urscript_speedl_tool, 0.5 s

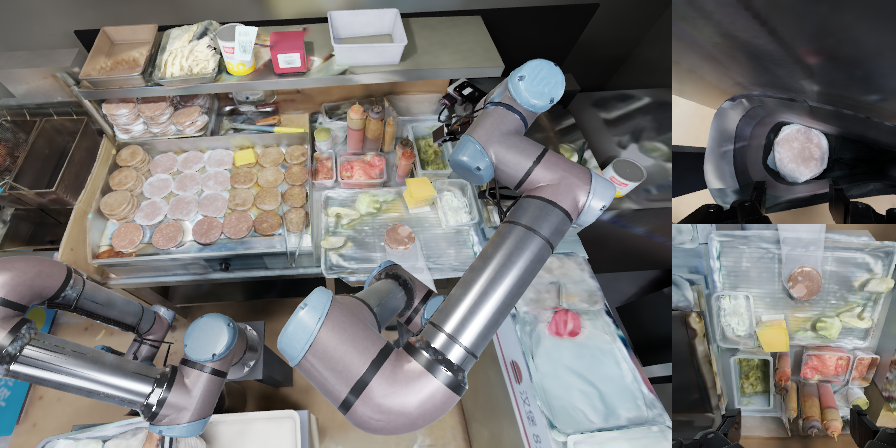R 283 605 569, -4 88 48, -100 1 -9, 88. L -601 1269 83, 25 96 -15, -95 21 -24, 53. Camera 1025, -1 87 49, 100 2 0

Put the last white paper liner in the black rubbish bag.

speedl(in_tool([0.000, 0.000, 0.000, 0.00, 0.00, 0.00]), a=5) # right
rq_move(0) # right
speedl(in_tool([-0.011, -0.013, -0.099, -0.10, -0.12, 0.03]), a=5) # left
rq_move(101) # left
